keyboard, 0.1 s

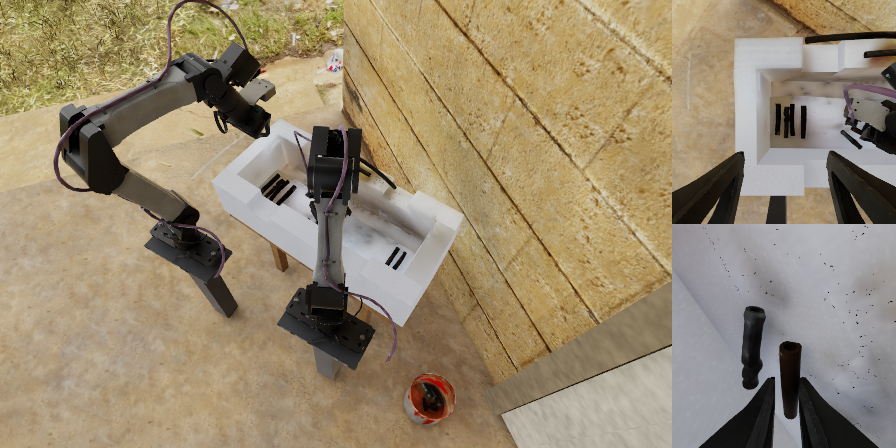R -38 990 587, -29 93 -21, 85 35 40, 17. L -197 733 726, 24 91 35, 82 0 -58, 60. Camera 1401, 0 85 52, 100 0 0

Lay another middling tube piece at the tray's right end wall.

R> x5 L> x1
